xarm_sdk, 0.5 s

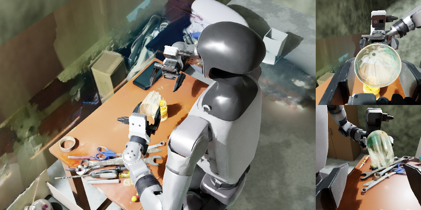R 233 -70 168, -31 95 -2, 95 31 -3, 72. L 214 22 166, 35 -92 19, -94 -35 0, 52. Camera -278 606 1049, 41 -52 -75, -79 -61 -1
right.set_servo_cartesian([232.8, -70.0, 168.4, -129.0, -88.0, 57.3])
right.set_gripper_position(750)
left.set_servo_cartesian([213.6, 21.6, 166.4, -1.2, -79.1, 111.8])
left.set_gripper_position(540)

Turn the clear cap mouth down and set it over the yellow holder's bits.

right.set_servo_cartesian([232.9, -63.8, 172.5, -95.3, -89.0, 25.8])
right.set_gripper_position(755)
left.set_servo_cartesian([204.7, 23.8, 171.7, 1.0, -75.0, 109.7])
left.set_gripper_position(427)
